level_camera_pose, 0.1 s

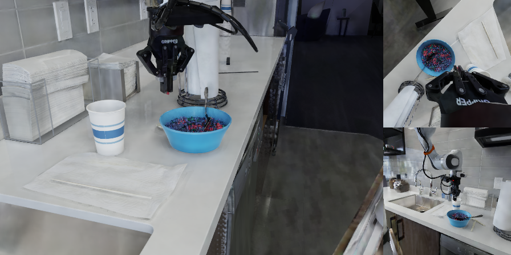R -55 223 758, -2 100 0, -83 -1 -55, 11. Camera 380, 0 39 92, 100 0 0
R486556440498600500417499445011

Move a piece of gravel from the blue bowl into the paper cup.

R467554439500600500405500469000
